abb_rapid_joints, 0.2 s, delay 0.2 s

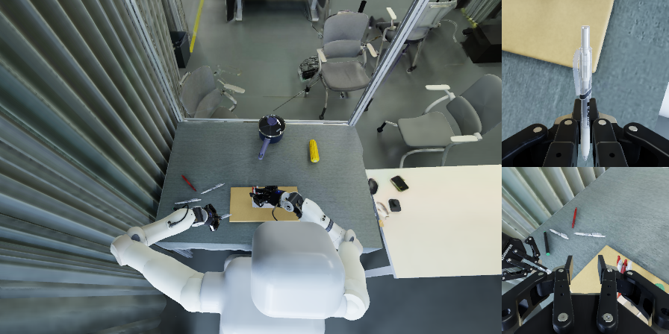R joints -35 -17 50 -102 32 11 49, 410 57 236, 39 75 -53, 72 -61 -34, 37. L joints -48 60 -86 -109 -41 -14 -41, 320 235 104, 20 -31 -93, -95 -28 -11, 10. Camera 2 47 1259, 47 3 -88, 3 -100 -2
T_ROB_R: MoveAbsJ [-34.7,-16.8,50.2,-102.2,31.9,10.8,49.3], vmax, fine, tool0;
T_ROB_R: g_MoveTo 36.9;
T_ROB_L: MoveAbsJ [-48.4,59.8,-86.2,-108.7,-41.5,-14.1,-40.8], vmax, fine, tool0;
T_ROB_L: g_MoveTo 9.6;

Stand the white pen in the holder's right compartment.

T_ROB_R: MoveAbsJ [-32.4,-9.8,49.4,-100.0,32.3,12.8,49.2], vmax, fine, tool0;
T_ROB_R: g_MoveTo 38.2;
T_ROB_L: MoveAbsJ [-43.4,60.6,-82.1,-113.7,-36.8,-1.3,-31.3], vmax, fine, tool0;
T_ROB_L: g_MoveTo 0.0;
